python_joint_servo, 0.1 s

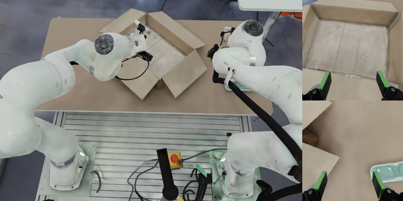R joints 5 -28 9 -154 8 141 21, 428 -301 127, 27 7 -96, -18 -98 -13, 87. L joints -21 -21 -18 -151 -1 169 -4, 431 69 184, 54 -31 -79, -53 -85 -3, 87. Camera -266 0 1111, 44 2 -90, 4 -100 0
right.servo_j([0.089, -0.489, 0.154, -2.685, 0.133, 2.469, 0.364])
right.gripper.move(0.087)
left.servo_j([-0.362, -0.368, -0.322, -2.632, -0.022, 2.956, -0.073])
left.gripper.move(0.087)

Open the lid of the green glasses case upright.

right.servo_j([-0.034, -0.526, 0.197, -2.694, 0.140, 2.358, 0.694])
left.servo_j([-0.203, -0.303, -0.589, -2.538, 0.101, 3.001, -0.319])
